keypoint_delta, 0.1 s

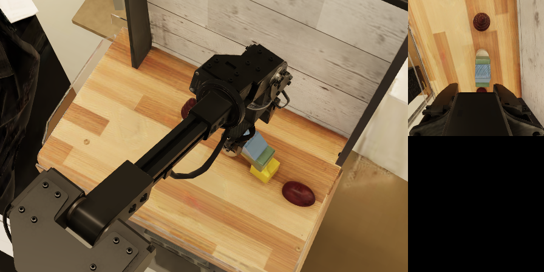R 55 729 304, -2 100 -1, 63 2 78, 46. Camera 864, 0 93 38, 100 0 0

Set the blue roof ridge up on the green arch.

done
